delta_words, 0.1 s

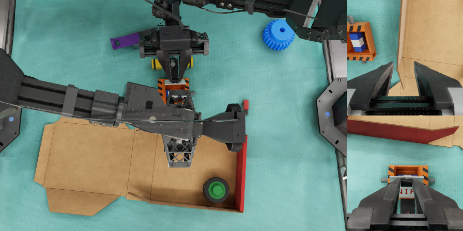R 20 691 246, 5 72 -69, -100 2 -5, 15. L 24 681 117, 0 99 13, 0 13 -99, 29. Camera 786, 2 98 22, 100 -2 0

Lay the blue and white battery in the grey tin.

R away 30 tipnear 2 cw 2 close 15 L left 3 down 2 away 37 ccw 2 close 1
